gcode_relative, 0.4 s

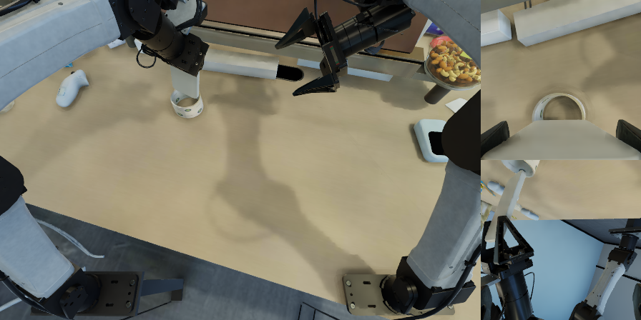R 394 -104 229, -11 87 -48, -88 -31 -35, 97. L 473 120 190, 57 -7 -82, -39 -90 -19, 74. Camera 31 -13 562, 44 2 -90, 0 -100 -2

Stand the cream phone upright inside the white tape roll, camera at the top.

T1 G91 G1 X-0.4 Y-0.2 Z0.2 A-0.2 B0.3 C0.1 S98.2
T2 G91 G1 X9.0 Y4.7 Z-4.6 A1.4 B0.9 C3.2 S33.5
